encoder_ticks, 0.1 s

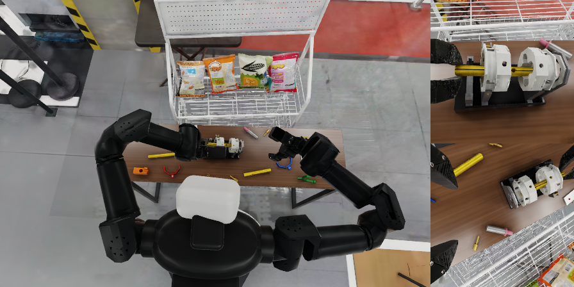R joints -51 -79 52 -131 -42 60 31, 426 -263 188, 33 31 -89, 89 -41 18, 80. L joints -112 18 -134 -115 87 41 26, 448 45 107, 47 -15 -87, -88 4 -48, 17. Camera 4 -26 1327, 35 2 -94, 5 -100 -1
1470,1153,2639,561,1566,2734,2400,80,770,2254,527,734,3039,2509,2349,17

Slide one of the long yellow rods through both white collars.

1470,1153,2639,561,1566,2734,2400,80,794,2256,558,745,3033,2538,2352,0
